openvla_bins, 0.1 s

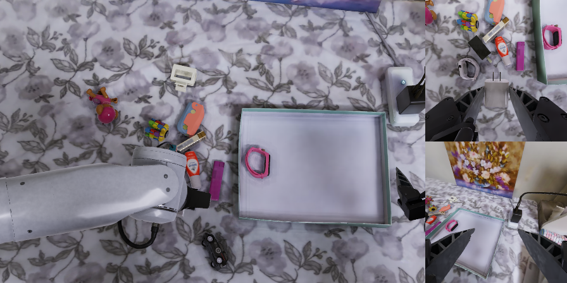R 347 41 920, -20 -58 79, 97 -25 6, 78. L -72 113 1029, 2 19 98, 99 15 -5, 41. Camera 1091, 0 -32 -95

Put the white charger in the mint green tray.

128 128 128 128 128 128 255 140 127 128 128 125 118 0
